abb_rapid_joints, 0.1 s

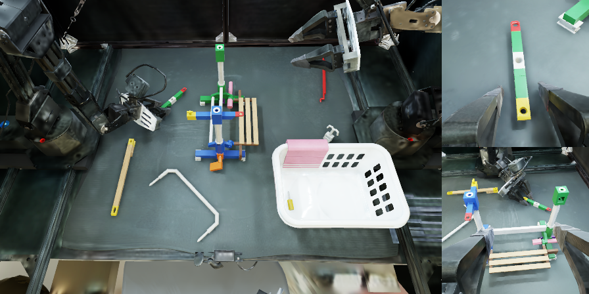R joints -14 -47 52 31 15 -34, 43 -144 300, 7 94 -33, 100 -7 2, 59. L joints -7 18 71 -59 -60 1, 125 198 11, 66 -56 -50, -64 -77 1, 35. Camera -399 -5 674, 50 2 -87, 1 -100 -2
T_ROB_R: MoveAbsJ [-13.9,-46.5,51.9,31.0,15.5,-33.7], vmax, fine, tool0;
T_ROB_R: g_MoveTo 59.3;
T_ROB_L: MoveAbsJ [-7.3,17.7,71.2,-58.7,-60.1,1.2], vmax, fine, tool0;
T_ROB_L: g_MoveTo 34.9;

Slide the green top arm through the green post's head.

T_ROB_R: g_MoveTo 59.6;
T_ROB_L: MoveAbsJ [-7.2,17.6,71.1,-58.7,-59.9,1.2], vmax, fine, tool0;
T_ROB_L: g_MoveTo 29.9;
